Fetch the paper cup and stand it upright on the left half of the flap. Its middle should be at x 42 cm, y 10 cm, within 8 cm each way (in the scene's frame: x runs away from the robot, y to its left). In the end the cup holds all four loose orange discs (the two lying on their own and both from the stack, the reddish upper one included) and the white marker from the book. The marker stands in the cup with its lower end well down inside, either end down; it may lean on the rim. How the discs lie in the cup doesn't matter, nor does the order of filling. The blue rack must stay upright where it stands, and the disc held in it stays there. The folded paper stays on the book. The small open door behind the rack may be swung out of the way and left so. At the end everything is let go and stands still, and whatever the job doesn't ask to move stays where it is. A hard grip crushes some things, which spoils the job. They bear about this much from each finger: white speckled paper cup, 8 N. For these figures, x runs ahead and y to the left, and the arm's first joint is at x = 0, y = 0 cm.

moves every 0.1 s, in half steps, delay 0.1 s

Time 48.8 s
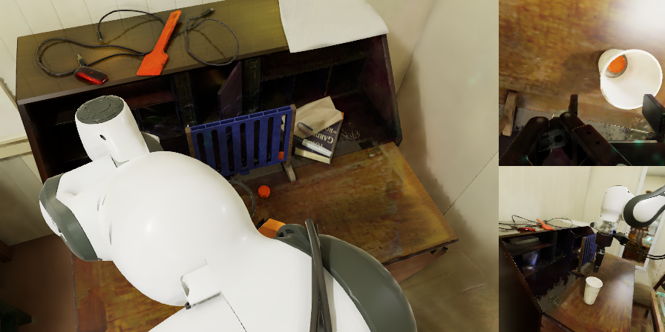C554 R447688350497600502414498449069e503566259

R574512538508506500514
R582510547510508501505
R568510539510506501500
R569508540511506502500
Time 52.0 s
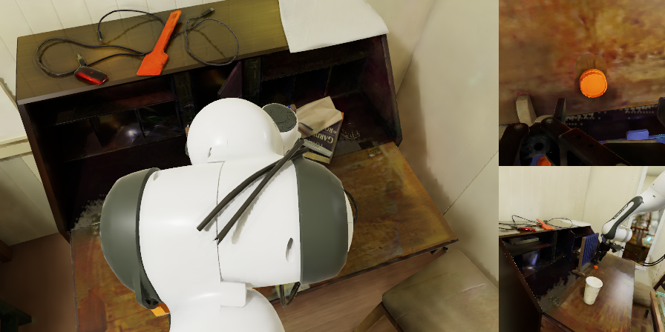C554 R510714389494597522401497484088e497576290

R520542516505498494500
R520538513504498496500
R520536513503498494500
R522534512503498494500
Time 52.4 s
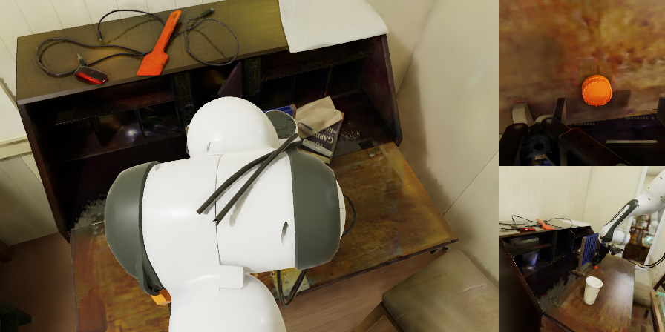C554 R510719390493597522401497484088e496578293

R520534513504498493500
R519530512505500494500
R517524511505500494500
R519520509504498496500
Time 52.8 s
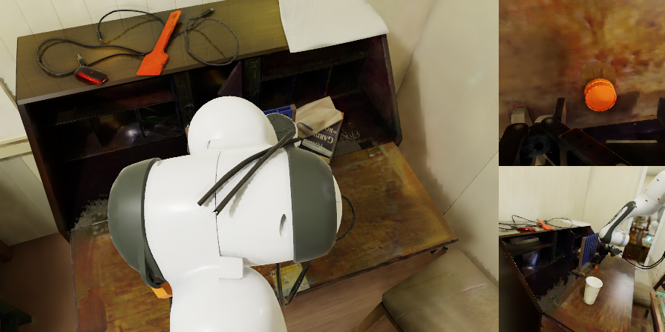C554 R511721390494597522401497484088e496579295

R519516509503498494500
R519514509503498494500
R517516508503498494500
R516514507
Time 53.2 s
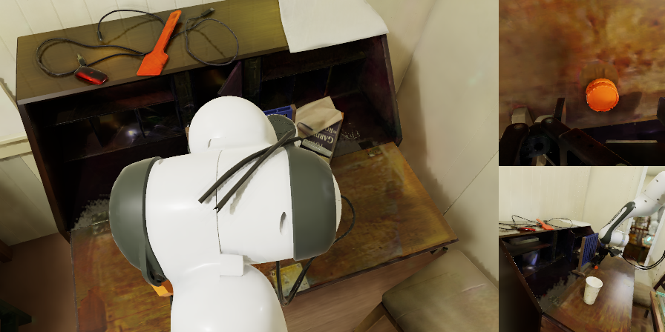C554 R511722391494597523401498484088e496580296

R510512504
R506506503
hold
hold
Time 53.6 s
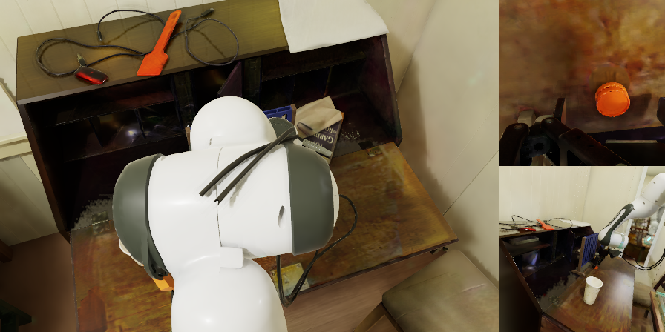C554 R513724392496597523401500483088e496581298

R499496499
R499496499
R499498499
R499498499
R499498499
R500498497
R500498497
R500498497
R499498499
R497498497
R497498497
R499498499
R500498497
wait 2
R498496496500500500460
R498498493500500500460
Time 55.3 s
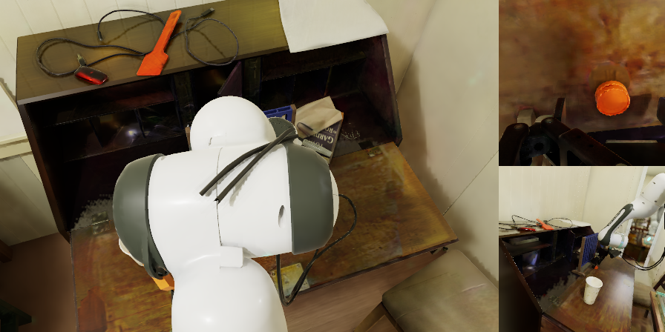C554 R513724392496597524401500483087e496581298

R497498492500500500460
R497500492500500500460
R497500492500500500460
R498500493500500500460
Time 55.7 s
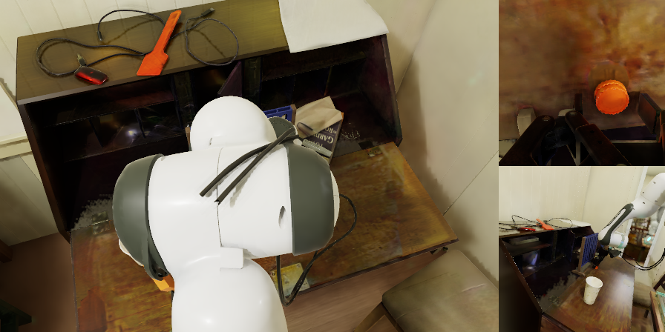C554 R513723392496597524401500484047e496581298

R500500494500500500460
R500500494500500500463
R500500494500500500470
R501500496500500500470
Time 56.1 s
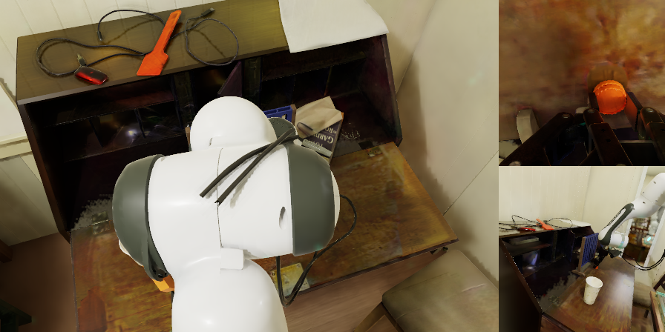C554 R513723391496597524401500484030e496581298

R500500497500500500470
hold
R494452497
R491404495500498500490
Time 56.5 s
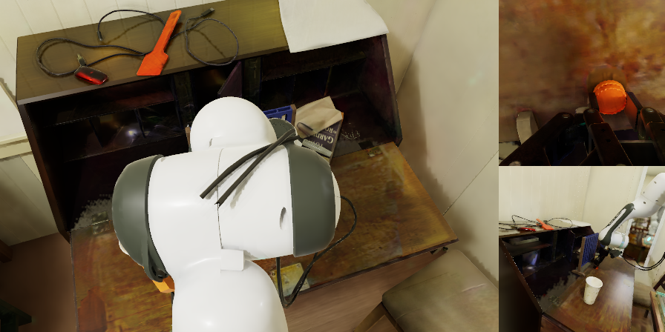C554 R513723391496597524401500483030e497579295

R471366481497494500490
R451346462493490502490
R423356439490486502490
R407374421487482502490
